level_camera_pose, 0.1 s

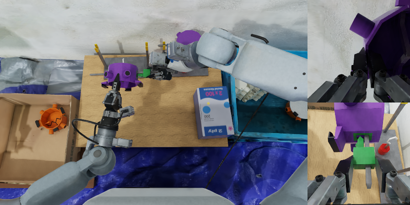R -32 728 328, -62 77 12, 1 -14 99, 29. L -136 700 304, 17 -15 97, 17 98 12, 4. Camera 1184, -2 96 28, 100 2 0
R492682332438577512501486599029 L466675326517485597517598512004

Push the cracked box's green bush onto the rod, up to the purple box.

R488683332437577511501487599000 L466675326517485597517598512000
